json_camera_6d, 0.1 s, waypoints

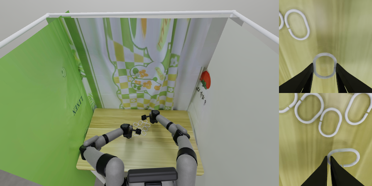R 129 281 1273, 2 70 71, -4 -71 70, 5. L -94 377 1181, 2 71 71, -11 70 -70, 37. Camera 1160, -2 -70 -72
{"right": {"position": [0.129, 0.281, 1.273], "rotation": [-0.999, 0.044, -0.016, -0.043, -0.713, 0.700], "gripper": 0.005}, "left": {"position": [-0.094, 0.377, 1.181], "rotation": [0.994, 0.064, -0.092, -0.110, 0.704, -0.701], "gripper": 0.037}}

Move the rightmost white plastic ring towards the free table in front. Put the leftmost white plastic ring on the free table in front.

{"right": {"position": [0.128, 0.281, 1.273], "rotation": [-0.999, 0.050, -0.010, -0.043, -0.714, 0.699], "gripper": 0.000}, "left": {"position": [-0.072, 0.400, 1.160], "rotation": [0.987, 0.103, -0.124, -0.160, 0.705, -0.691], "gripper": 0.027}}
